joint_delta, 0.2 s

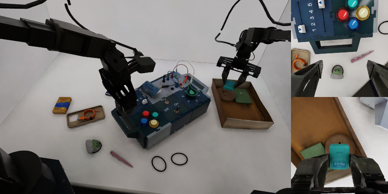R joints 0 38 -12 -1 64 24, 502 -283 84, -2 0 -100, 41 91 -1, 35. L joints -38 -8 39 2 50 12, 243 107 190, 13 -9 -99, -81 -59 -5, 70. Camera -95 -9 586, 68 10 -72, 14 -99 0

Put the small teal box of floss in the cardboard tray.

R498541476500473499465
